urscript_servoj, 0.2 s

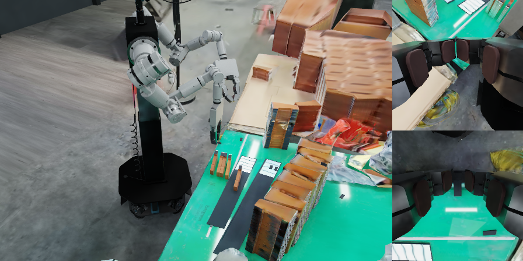R joints 123 -115 -95 -78 160 -114 40, 399 -208 10, 0 0 -100, 53 85 0, 33. L joints -125 -93 135 -95 -44 83 16, 544 -55 197, 10 -65 -75, -97 -22 7, 13. Torso joints 290. Base. Camera -32 -1945 1313, 14 81 -56, 98 -17 0
servoj([2.1416, -2.0101, -1.6596, -1.3656, 2.7955, -1.9890, 0.7000]) # right
rq_move(171) # right
servoj([-2.1831, -1.6204, 2.3502, -1.6623, -0.7688, 1.4569, 0.2832]) # left
rq_move(223) # left
set_torso([0.290])
set_base([0.000, 0.000, 0.0000])

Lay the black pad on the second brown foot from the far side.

servoj([2.1402, -2.0101, -1.6596, -1.3623, 2.7965, -1.9844, 0.7008]) # right
rq_move(172) # right
rq_move(225) # left
set_base([0.000, 0.000, 0.0004])
